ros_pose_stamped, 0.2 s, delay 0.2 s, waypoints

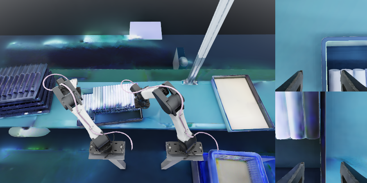R 311 27 115, 15 6 -99, 13 -99 -4, 39. L 428 526 114, 52 6 -85, 12 -99 0, 41. Camera -185 26 1155, 51 2 -86, 2 -100 -2
right_pose: {position: {x: 0.3105, y: 0.0270, z: 0.1155}, orientation: {x: -0.995, y: -0.061, z: -0.075, w: 0.025}}
right_gripper: {position: 0.0394}
left_pose: {position: {x: 0.4281, y: 0.5263, z: 0.1140}, orientation: {x: -0.961, y: -0.057, z: -0.269, w: 0.014}}
left_gripper: {position: 0.0412}

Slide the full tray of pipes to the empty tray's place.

right_pose: {position: {x: 0.3106, y: 0.0295, z: 0.0740}, orientation: {x: -0.994, y: -0.061, z: -0.080, w: 0.028}}
right_gripper: {position: 0.0406}
left_pose: {position: {x: 0.4492, y: 0.5267, z: 0.0824}, orientation: {x: -0.963, y: -0.058, z: -0.263, w: 0.011}}
left_gripper: {position: 0.0404}
